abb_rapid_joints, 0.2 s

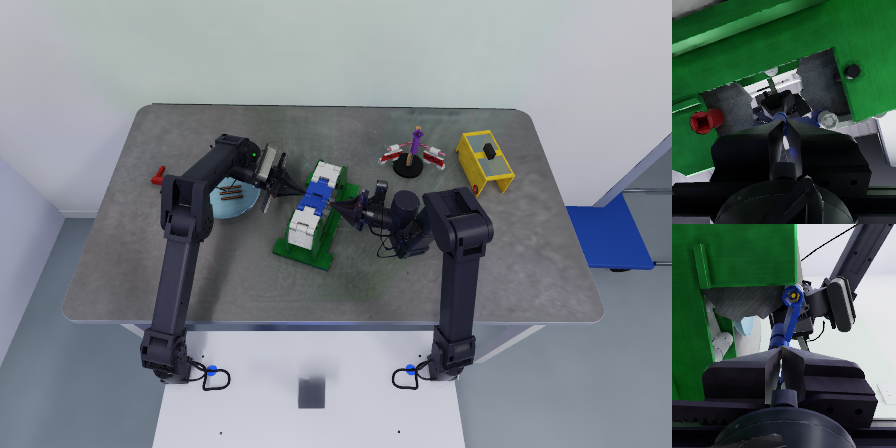R joints 13 124 45 74 -56 85, 386 -54 120, 33 94 1, 2 -2 100, 0. L joints -13 146 124 -76 76 120, 427 32 114, -26 -94 -24, 89 -33 32, 0. Camera -166 -34 928, 52 -2 -85, -1 -100 2
T_ROB_R: MoveAbsJ [13.3,123.6,44.8,73.8,-56.5,85.0], vmax, fine, tool0;
T_ROB_R: g_MoveTo 0.0;
T_ROB_L: MoveAbsJ [-13.4,146.2,124.4,-76.2,75.7,119.9], vmax, fine, tool0;
T_ROB_L: g_MoveTo 0.0;

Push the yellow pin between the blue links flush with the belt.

T_ROB_R: MoveAbsJ [14.5,124.3,45.6,73.3,-54.8,85.8], vmax, fine, tool0;
T_ROB_L: MoveAbsJ [-13.7,145.5,123.8,-74.1,76.5,118.8], vmax, fine, tool0;
